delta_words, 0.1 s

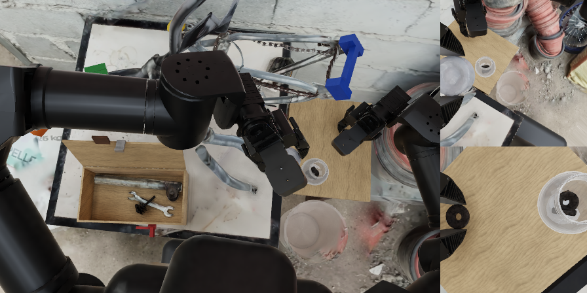R 366 1000 260, -1 100 0, -66 -1 76, 31. L 132 711 132, 41 90 -17, -85 31 -42, 51. Camera 1051, 0 98 22, 100 0 0

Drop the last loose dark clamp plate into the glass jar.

R left 14 up 8 near 12 cw 5 tipleft 5 close 31 L tipaway 0 close 41
